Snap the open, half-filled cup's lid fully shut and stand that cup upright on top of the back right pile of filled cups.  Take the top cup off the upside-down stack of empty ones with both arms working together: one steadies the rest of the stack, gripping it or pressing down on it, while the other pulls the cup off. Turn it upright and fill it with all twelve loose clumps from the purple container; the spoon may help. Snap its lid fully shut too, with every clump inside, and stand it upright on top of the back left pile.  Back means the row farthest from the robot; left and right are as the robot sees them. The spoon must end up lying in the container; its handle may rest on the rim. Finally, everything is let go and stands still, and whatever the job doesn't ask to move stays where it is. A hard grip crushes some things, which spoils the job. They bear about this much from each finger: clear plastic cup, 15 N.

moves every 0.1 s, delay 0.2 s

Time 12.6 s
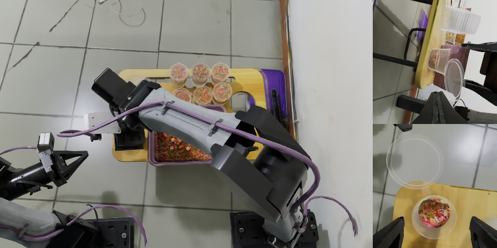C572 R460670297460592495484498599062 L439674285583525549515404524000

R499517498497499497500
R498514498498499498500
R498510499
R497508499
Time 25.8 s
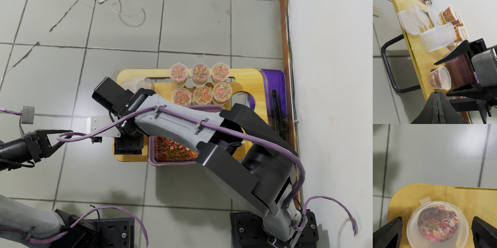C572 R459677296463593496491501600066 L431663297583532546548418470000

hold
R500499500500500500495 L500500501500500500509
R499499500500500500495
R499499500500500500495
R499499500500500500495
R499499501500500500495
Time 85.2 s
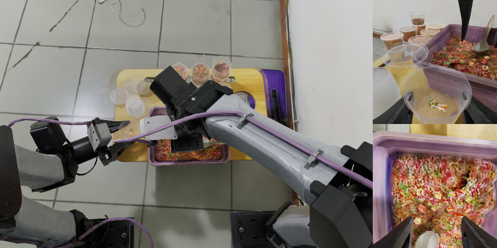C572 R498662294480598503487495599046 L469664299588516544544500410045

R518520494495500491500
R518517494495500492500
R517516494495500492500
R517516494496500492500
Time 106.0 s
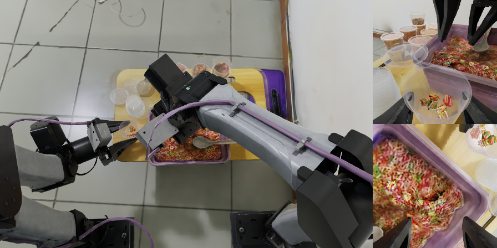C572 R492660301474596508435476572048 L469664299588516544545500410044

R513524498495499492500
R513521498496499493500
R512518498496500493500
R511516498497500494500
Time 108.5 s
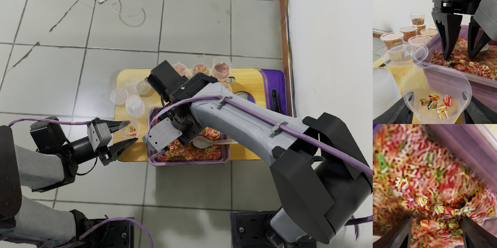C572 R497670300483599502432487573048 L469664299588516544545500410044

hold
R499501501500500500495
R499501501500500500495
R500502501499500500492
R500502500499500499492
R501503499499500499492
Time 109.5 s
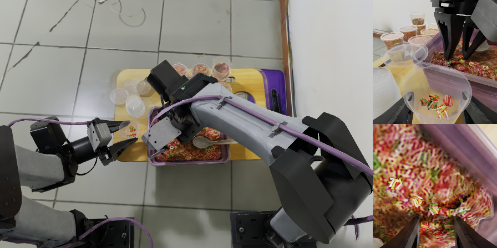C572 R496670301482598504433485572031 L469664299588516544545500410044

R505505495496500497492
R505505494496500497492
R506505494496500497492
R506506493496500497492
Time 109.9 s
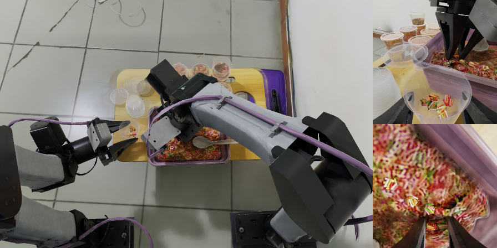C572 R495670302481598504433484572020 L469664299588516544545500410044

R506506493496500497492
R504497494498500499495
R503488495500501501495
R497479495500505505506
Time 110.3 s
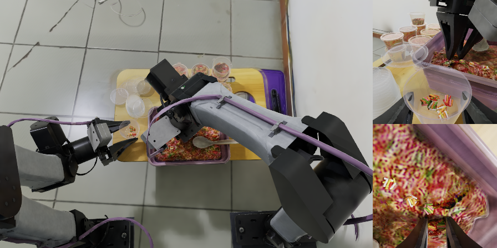C572 R495670302481598504433484572017 L469664299588516544545500410044

R490471496500508509500
R478465499498514514500
R467461502498518518500
R460459505497521520500
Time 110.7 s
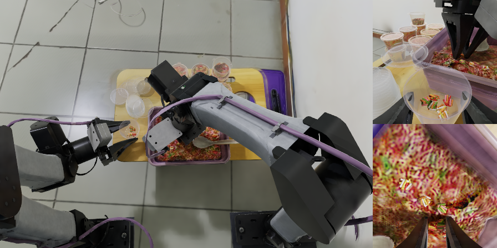C572 R497669299484599501434489574017 L469664299588516544545500410044

R456459506497522521500
R454459505497522521500
R453459504496522522500
R453459506496522522500
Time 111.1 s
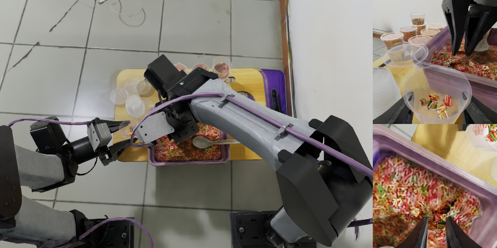C572 R492665299475597497450490586017 L469664299588516544545500410044

R452458507497522523500
R451456508497522523500
R450455507497521524500
R451454507498520524500
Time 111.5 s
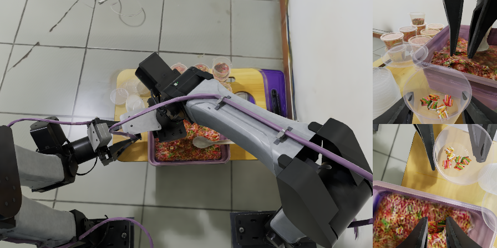C572 R483660297464593495472495596017 L469664299588516544545500410044

R453455507499519524500
R461458508501514520500
R467466508502510516500
R472473507503506513500
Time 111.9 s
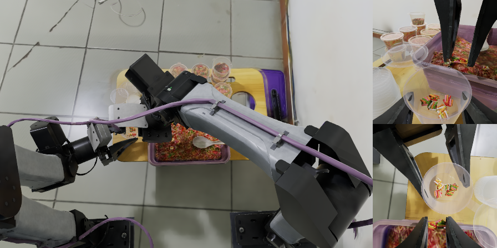C572 R475657296455589495491501600017 L469664299588516544545500410044

R474474507504504512500
R476478508504502511500
R477481509504501511500
R478484509504500510500
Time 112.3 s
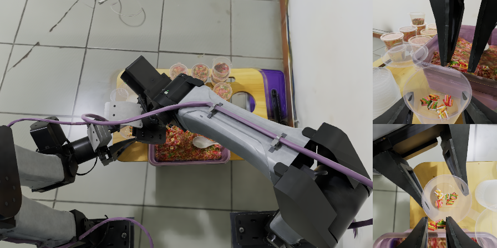C572 R472657296453588496498504600017 L469664299588516544545500410044

R478484509505500510500
R480486509504500509500
R481488508504500508500
R482488508504500508500
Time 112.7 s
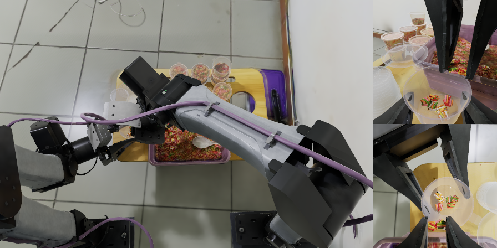C572 R472658296453588495498505600017 L469664299588517544545500411044

R482487507504500508500
R483486507504500508500 L501499499
R483486507504500508500 L501498499
R483486507504500508500 L501498499
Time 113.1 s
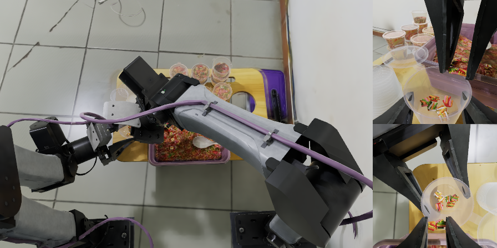C572 R471658296453588495498505600017 L469665300588517545546500411044

R483485507504500508500 L501499499
R483486507504500508500 L501499499
R484486507504500508500 L502499499
R486488506504500506500
R493491503503500504500 L500502500
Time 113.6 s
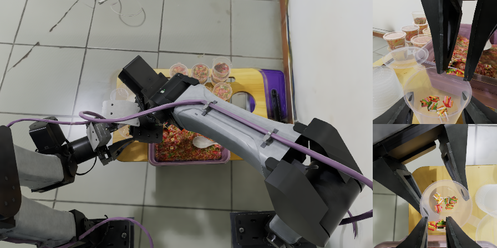C572 R470658297451587495498504600017 L469664300588516545545501411044

R498494502 L500504500
R502497500 L500505500498499502500
R503498499 L500505500498499502500
R503498499 L499504501
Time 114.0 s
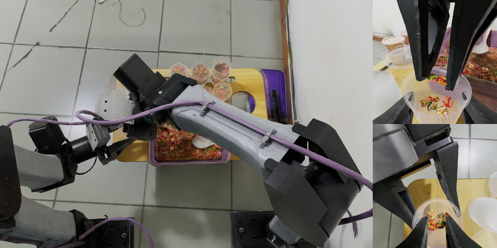C572 R466655298447585498498501600017 L469663300589514544544501410044

R503499499 L499503502
R503499499 L498502503
R503499499 L498500503
R503499499 L499499502
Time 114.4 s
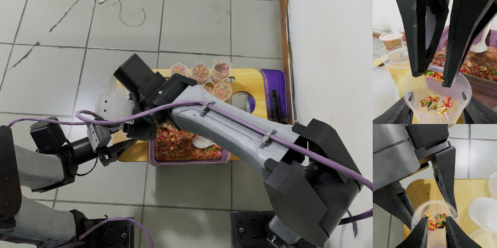C572 R466655298447585498498501600017 L469664299589516543544498410044

R503499499 L499498502
R503500499 L499498503
R503501499 L499498502
R503503499 L499498502
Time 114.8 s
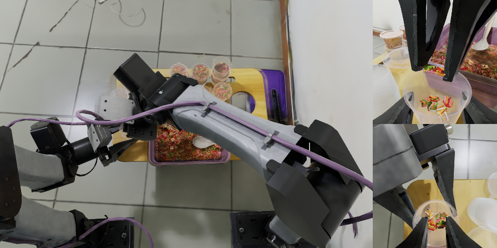C572 R466655298446584498498501600017 L469665299588517544545498411044

R502502500
hold
hold
hold
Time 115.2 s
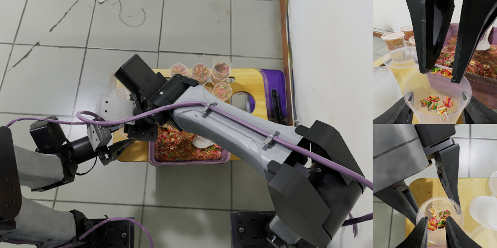C572 R467655297447585498498501600017 L469664300588517544545500411044

hold
R507496501500501499538
R513493502500503498538
R524490502499507497522
R533489505499511495500
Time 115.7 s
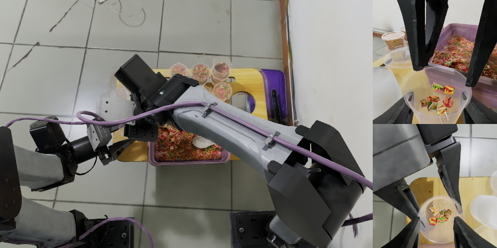C572 R467655297447585497498502600042 L469664300588517544545500411044

R535498506497516493500
R532507506496520491500
R529516505495523490500
R529518506494524489500
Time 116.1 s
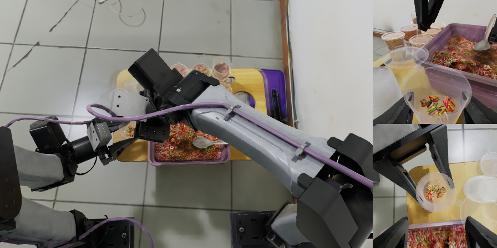C572 R475651299450586502508502600054 L469664300588517544545500411044

R529516508495525489500
R529514510496526490500
R529514509496526490500
R529514508496526490500
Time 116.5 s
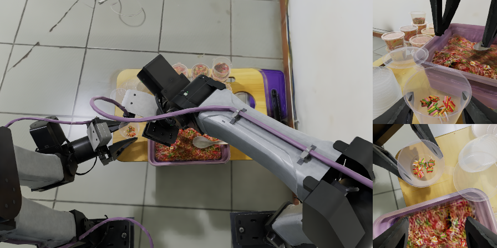C572 R483655300460591507529505596054 L469664300588517544545500411044

R521510507498519492500
R519510506498517493500
R517511505498515493500
R515510504498512494500
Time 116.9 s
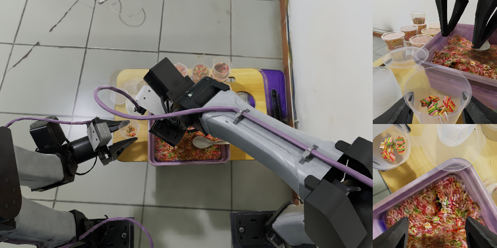C572 R490659301470595511548505587054 L469664300588517544545500411044

R512512502497509494500
R509514501497506495500
R508516500497504495500
R508519500496503495500
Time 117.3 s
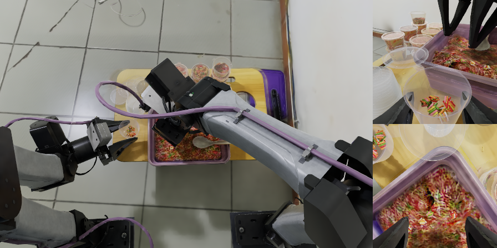C572 R492660302474596513556504583054 L469664300588517544545500411044

R507521500496502494500
R507521500495502494500
R506519500496502495500
R506515501497502496500
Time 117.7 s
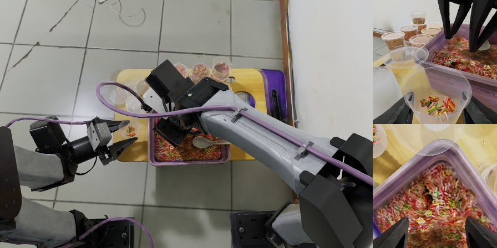C572 R493662302476596512557504582054 L469664300588517544545500411044

R505512501498502496500
R505511501498502496500
R505511501498502496500
R505511501498501497500
R504511501498501497500
R504509501498501497500
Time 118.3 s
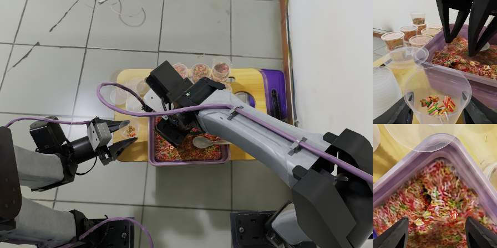C572 R494664302478597510558504581054 L469664300588517544545500411044

R503505500
R501502500
hold
hold
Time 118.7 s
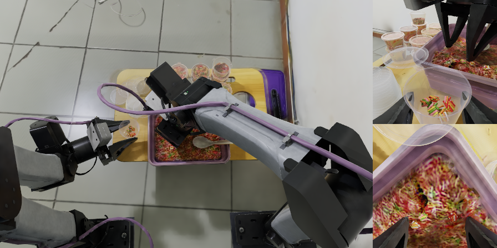C572 R495667302481598509559504581054 L469664300588517544545500411044

R500502501
R500505500499500499500
R500508499498500498500
R501510498497500498500
R500507499
R499503500
hold
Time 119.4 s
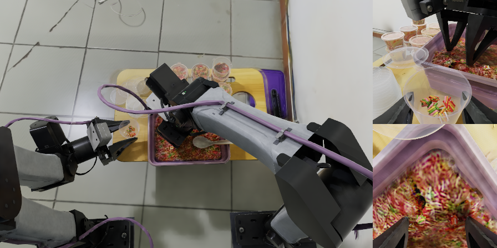C572 R495669302483598507559505581054 L469664300588517544545500411044

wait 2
R499501500500500500495
R498501501499500500495
R498502501499500500492
R498501501500500500492
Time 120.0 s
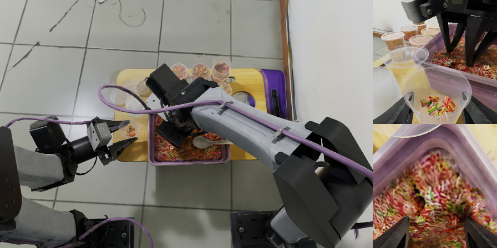C572 R496670301483598506559505581051 L469664300588517544545500411044

R497500501500500500492
R497501500499500500492
R497502499499499500492
R497502500500499500492
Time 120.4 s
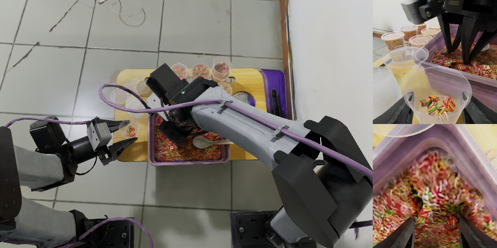C572 R496670302484598506560505580040 L469664300588517544545500411044

R498503500500499499492
R499503499499499499492
R499504499499500499492
R500504500499500499492
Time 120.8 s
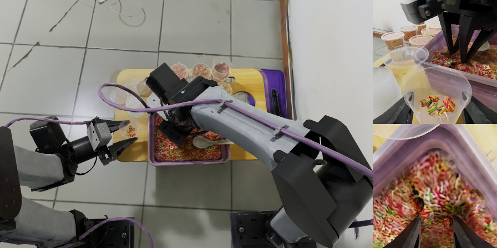C572 R495670302483598506560505580030 L469664300588517544545500411044

R500504499500500499492
R500504499500499499492
R500504499500499499492
R500504499500499499492
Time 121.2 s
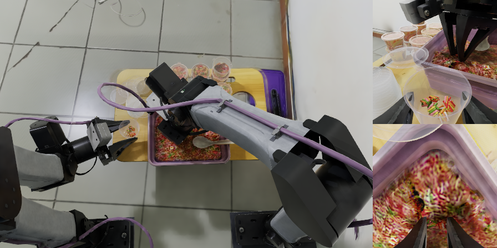C572 R495670302483598506560506580018 L469664300588517544545500411044

R499495500502499501495
R497486502504499503506
R491476502507495507500
R485467502509491511500
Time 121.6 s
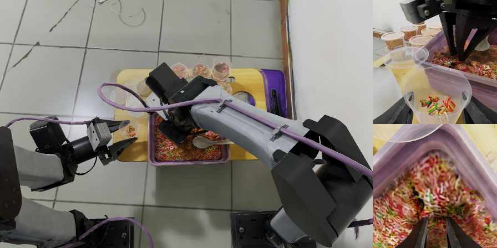C572 R495670302483598506560505580017 L469664300588517544545500411044

R476463501511484514500
R468463497510479515500
R464468494509475515500
R462468493509474515500
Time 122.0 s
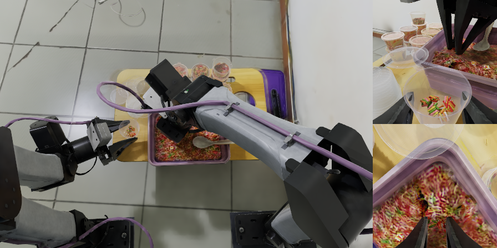C572 R492664303476597510555504584017 L469664300588517544545500411044

R460464496510474517500
R458461497511474518500
R457460497511474518500
R458460496511474518500
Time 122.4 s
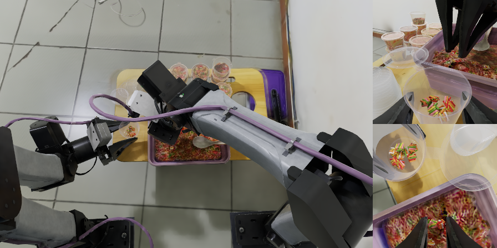C572 R485662300467594508538505592017 L469664300588517544545500411044

R459462495510474517500
R462467495509476516500
R470474495507481513500
R477486495504486509500
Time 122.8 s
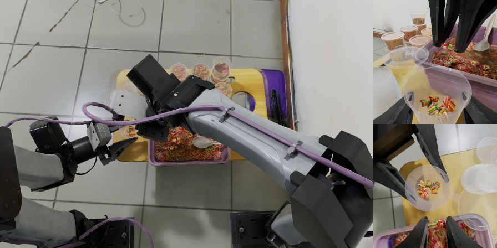C572 R474654300452588506514501599017 L469664300588517544545500411044

R482494496502489505500
R484494497502491504500
R486494498502493504500
R489492497501495504500
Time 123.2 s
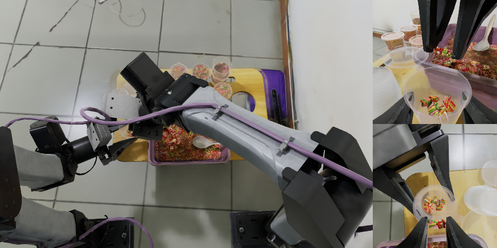C572 R470653299448585502503500600017 L469664300588517544545500411044

R490493498501496504500
R490495498501496503500
R490496499500496503500
R491496499500496503500
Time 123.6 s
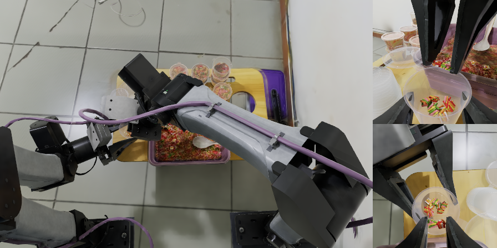C572 R469656299449586500502501600017 L469664300588517544545500411044

R491493499501496504500
R491489499502496504500
R491487499502496505500
R491487499502497505500
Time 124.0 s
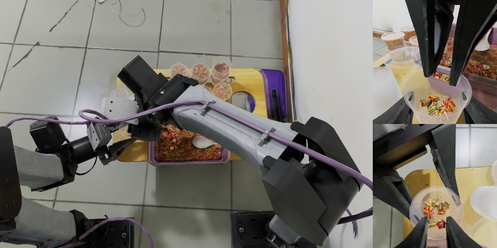C572 R469658298451587498502503600017 L469664300588517544545500411044

R491487499502497505500
R491487499502497505500
R492487499502497504500
R493489499502497504500
R496491499501498503500
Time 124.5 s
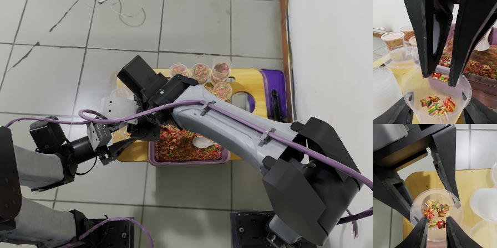C572 R468658298450586498501503600017 L469664300588517544545500411044

R499495499
R500496500
R501496501
R501496501
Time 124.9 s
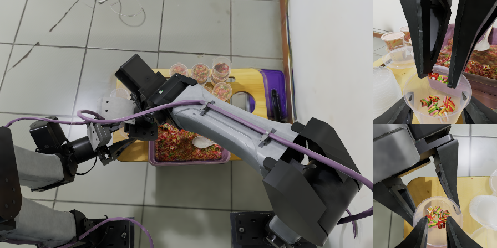C572 R467656298448585497498502600017 L469664300588517544545500411044

R501496501
R501497501
hold
hold
hold
